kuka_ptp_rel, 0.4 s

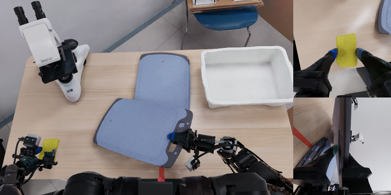R joints 4 43 -43 78 -58 -25 45, 210 -34 151, 24 95 -20, 12 18 98, 10. L joints 28 -69 13 56 -58 -32 -5, 187 435 87, 58 -11 -81, -18 -98 1, 51. Camera -3 1 994, 40 5 -91, -1 -100 -6

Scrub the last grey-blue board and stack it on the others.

R: PTP_REL {A1 -0.65, A2 -0.61, A3 1.35, A4 0.16, A5 -0.92, A6 0.46, A7 0.67}
R: GRIP(0.0)
L: GRIP(10.0)
